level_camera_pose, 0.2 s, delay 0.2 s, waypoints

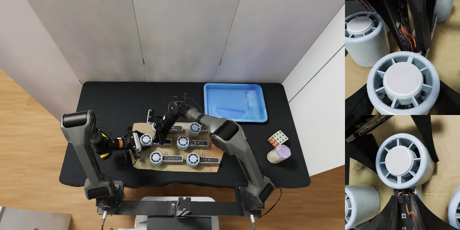R -80 959 363, -45 83 -33, 2 38 93, 13. L -130 984 362, 80 52 28, 31 4 -95, 59. Camera 1013, 0 89 46, 100 0 0
R480740341455583467502538593013 L468746340580552528531504405059

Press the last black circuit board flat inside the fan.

R480740340456583465501539592001 L467746340580553529532503405018
